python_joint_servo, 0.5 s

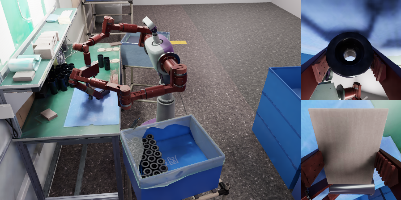R joints 30 97 -6 -47 104 93 106, 609 -29 75, 1 0 -100, -80 -60 -1, 61. L joints -16 87 -8 -40 -127 104 -81, 569 81 33, -56 -42 -72, 60 -80 0, 50. Base. Camera 689 1765 1119, -24 -79 -56, -96 30 0
right.servo_j([0.525, 1.686, -0.099, -0.814, 1.814, 1.628, 1.850])
right.gripper.move(0.061)
left.servo_j([-0.271, 1.525, -0.133, -0.696, -2.208, 1.811, -1.406])
left.gripper.move(0.050)
base.move(0.000, 0.000, 0.000)

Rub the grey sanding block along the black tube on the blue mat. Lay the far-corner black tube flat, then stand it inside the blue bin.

right.servo_j([0.452, 1.709, -0.123, -0.699, 1.775, 1.591, 1.759])
right.gripper.move(0.045)
left.servo_j([-0.399, 1.545, -0.168, -0.615, -2.258, 1.932, -1.432])
left.gripper.move(0.034)
